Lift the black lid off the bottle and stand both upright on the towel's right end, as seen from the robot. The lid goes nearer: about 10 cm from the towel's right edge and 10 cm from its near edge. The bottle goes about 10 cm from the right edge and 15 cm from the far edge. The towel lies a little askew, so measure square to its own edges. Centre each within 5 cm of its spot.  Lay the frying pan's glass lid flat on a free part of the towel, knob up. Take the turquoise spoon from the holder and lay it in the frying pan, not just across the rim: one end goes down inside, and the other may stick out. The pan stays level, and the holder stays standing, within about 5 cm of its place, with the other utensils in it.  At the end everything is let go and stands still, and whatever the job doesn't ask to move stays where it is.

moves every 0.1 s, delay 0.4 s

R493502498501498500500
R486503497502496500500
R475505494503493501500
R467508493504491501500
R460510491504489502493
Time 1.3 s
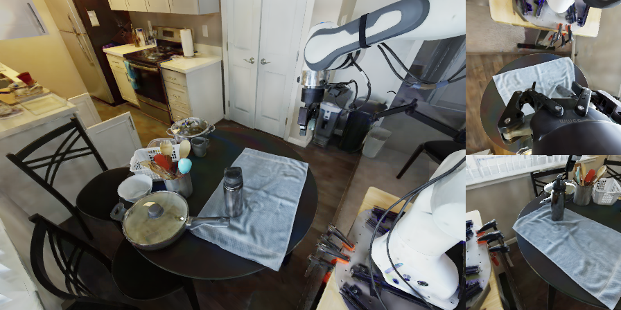C540 R567612409500596473439479423088e627510330

R457511491504488502493
R455511491505488502493
R454510491505487502500
R453509492505487502495
R453508493504487502500
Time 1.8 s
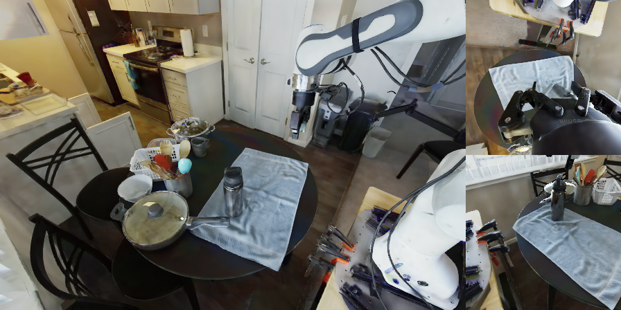C540 R556615406502597478448482417081e624510330

R453508495504487502495
R452508496504487502500
R452508496505487502495
R451508496505486502500
R451508496505486502495
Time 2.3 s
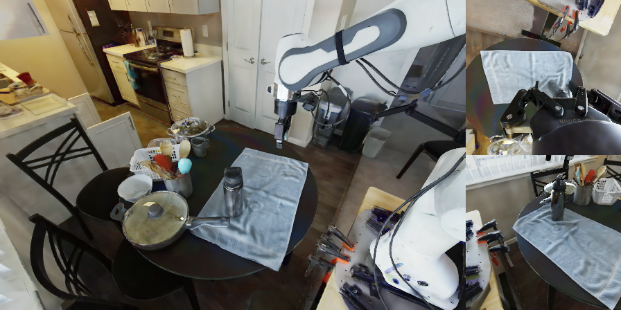C540 R540619401503599484461486409076e618510332

R452508497505486501500
R452508498506486501495
R452508498506486501500
R465506501504490501500
R468505501504491500500
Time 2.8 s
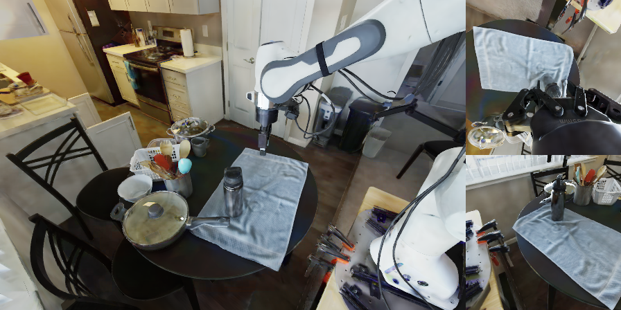C540 R523622396502599490476490403067e611512334

R471504502504491500500
R471503502504491501500
R475502502503493501500
R478502502503494500495
R481501503503494500495
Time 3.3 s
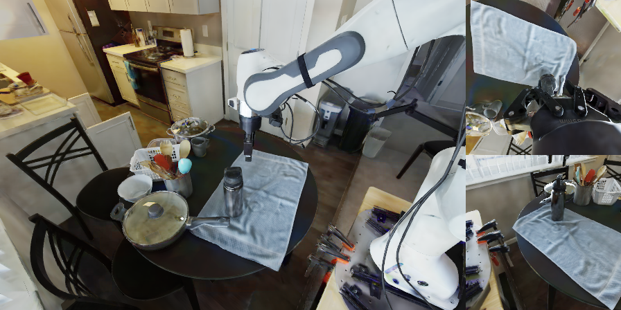C540 R510625393501600495488495401065e604514336

R482501503503494500500
R483501503502495500500
R484501503502495500500
R484501503502495500500
R484501503502495500500
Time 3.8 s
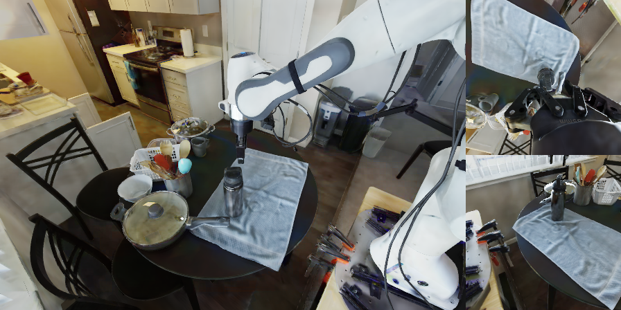C540 R504626392501600497494498400060e600515337

R486501503502496500500
R489500503502497500500
R492499504502498500500
R493498504
R494498504
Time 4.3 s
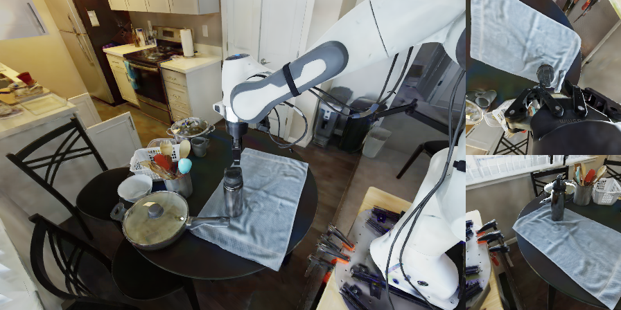C540 R500627391501600498498498400060e598516338

R494498504
R495499503
R496500502
R498500501
hold
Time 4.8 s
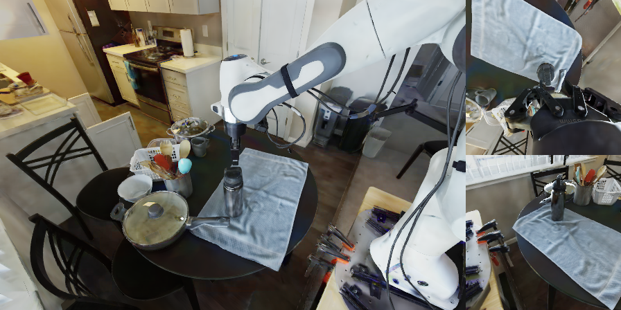C540 R499627392500600500499500400060e597517338

hold
hold
hold
hold
hold
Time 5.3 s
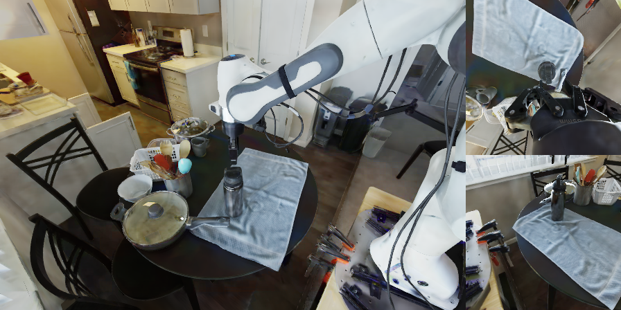C540 R498627393500600500500500400060e596517339

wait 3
R501510502500496500500
R501521504500492500500
R501531505500491500500
R500535506500492501500
R501534506500493501500
R502525505500495501500
R502519504500497501500
R502515503
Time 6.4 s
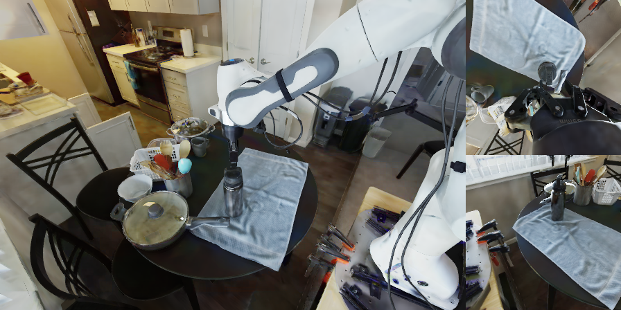C540 R497633393501600500507500400060e594518340

R503513502
R503513502
R503513502
R503513502
R503513502
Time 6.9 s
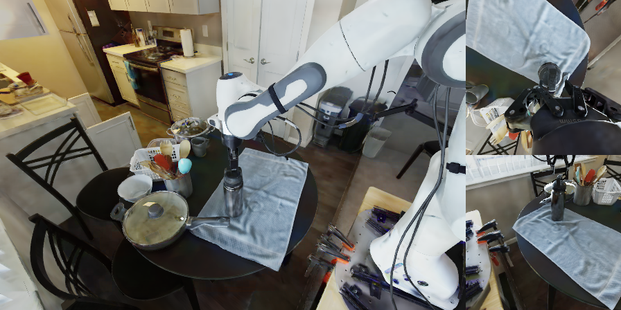C540 R497640394501600500510500401060e590521342

R503511502
R504508502
R504505502
R504503501
R504503501
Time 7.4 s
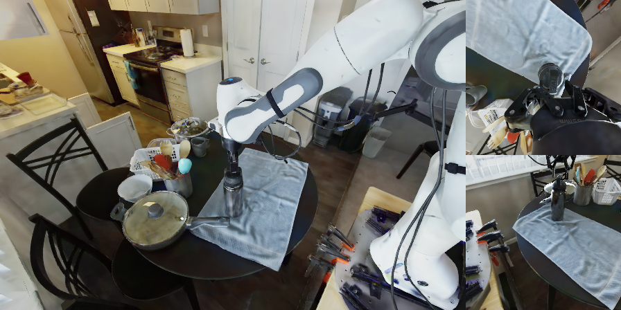C540 R497643394502600500510500401060e589522342

R504503501
R504502501
R503501500
R501499499
R500498497
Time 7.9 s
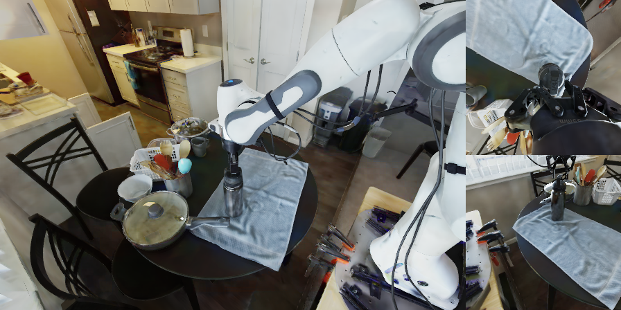C540 R497645394501600501511500401060e588522343

R499497497
R500497497
R500498498
R501498499
hold
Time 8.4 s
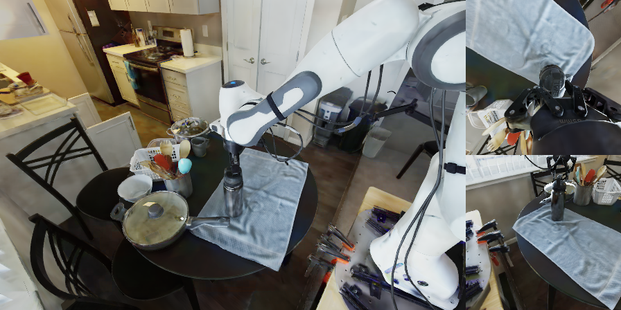C540 R498645395501600501511501401060e589522343

hold
hold
hold
hold
R500501499500499500460
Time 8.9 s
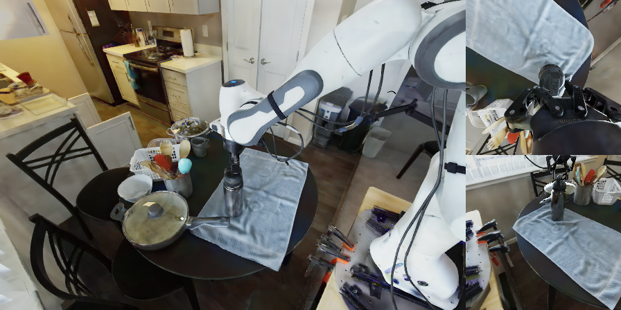C540 R498645394500600500511500401060e589521343

R500500499500499500460
R500500500500500500460
R500500500500500500460
R500500500500500500465
R500500500500500500476
R500500500500500500480
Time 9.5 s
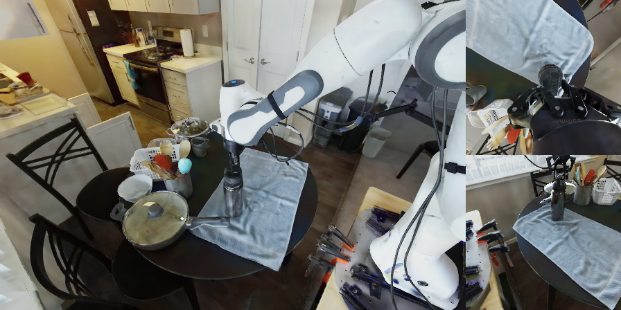C540 R498645394500600500511500401035e589521343

R500500501500500500480
R500500500500500500480
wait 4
R500490501
R500480501
R500469500
R500460500
R500467500
R499478501
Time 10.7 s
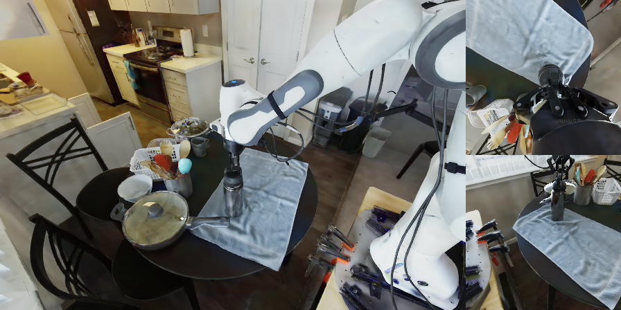C540 R498644394500600500511500401020e590521342

R499490501
R499497502
R499500502
R498500502
R498499503
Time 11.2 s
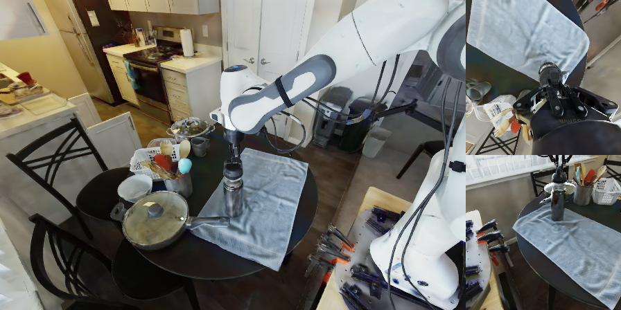C540 R498634394499600501511501401020e594518340

R497499503
R497500503
R497501503
R498502502
R499502501
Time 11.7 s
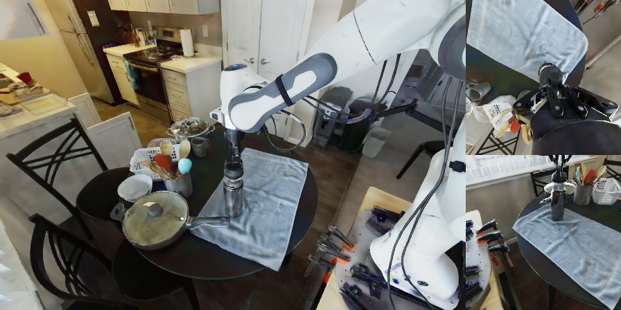C540 R498633394500600500511500401020e594518340

hold
hold
hold
hold
R510499508500501500490
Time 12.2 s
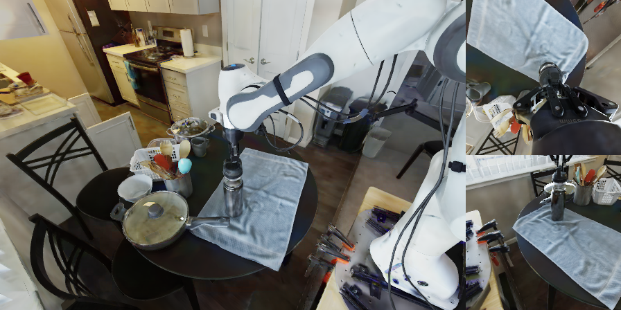C540 R497634394500600500511500401020e593519341

R519498516500502500490
R529499524500503500490
R536499528500504500490
R541500527500504500490
R542501524500504501490
R542502521500504501490
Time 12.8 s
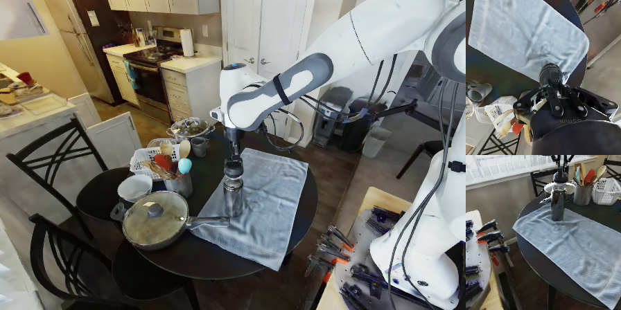C540 R500634398500600500510500400020e594519341

R541504520500504502490
R539506520500503502490
R538508521500503503490
R536511521500503503490
R535512521501504503490
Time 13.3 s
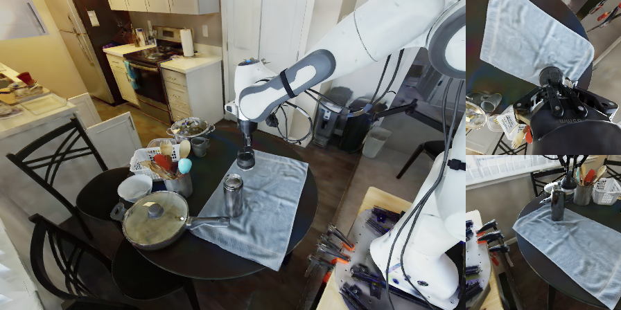C540 R514635412503600500504500400020e597518344

R534515520501504503490
R533517520501503503490
R532520520501503503490
R531523521501503503490
R529526522500503503490
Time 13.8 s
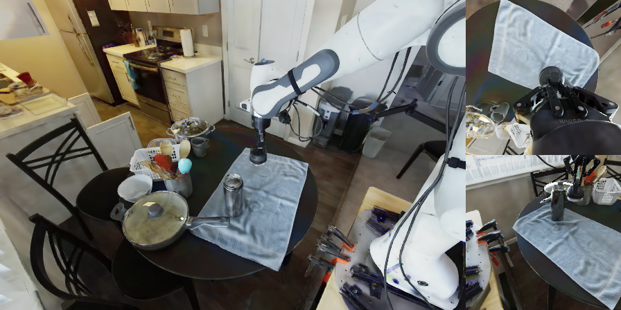C540 R527639423503600500499500400020e599518347

R529528522500503502490
R528528523501503502490
R528528524501503502490
R528528524501503502490
R528527524501503502490
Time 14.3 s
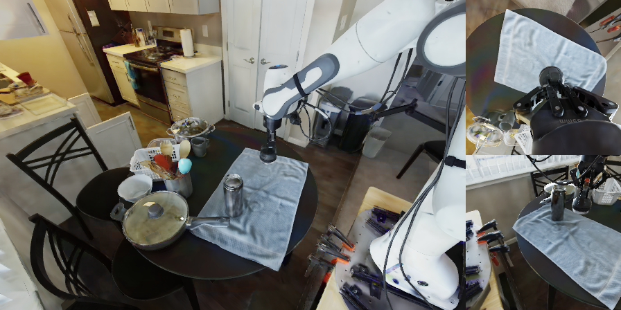C540 R540646432502600499495499400020e600519351

R528527525501503502490
R527526526502503502490
R526526527502503502490
R525526528502503502490
R525526529501503502490
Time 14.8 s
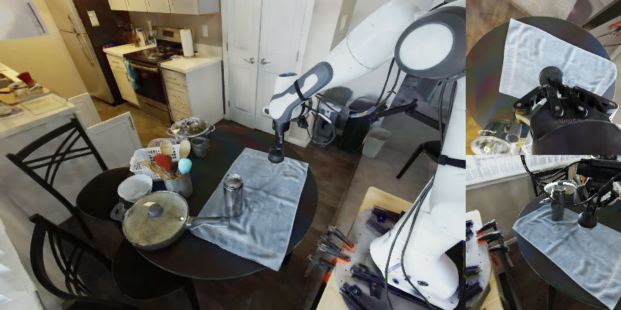C540 R552656441502600498491499400020e599523357

R526526530501503502490
R526527530502503502490
R526527531502503502490
R524530529502503501490
R522533528502503501490
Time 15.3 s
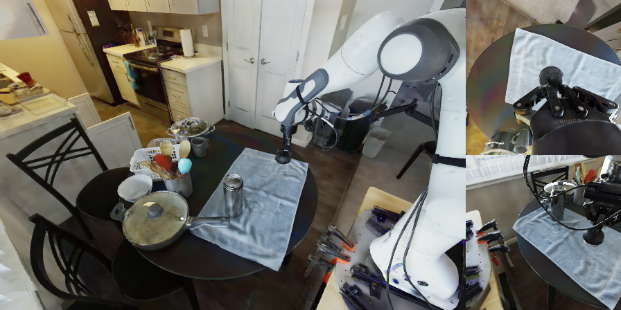C540 R563665450502600498488498401020e598527365

R517537524502503501490
R513538520502502502490
R507531515
R502528511
R499524509
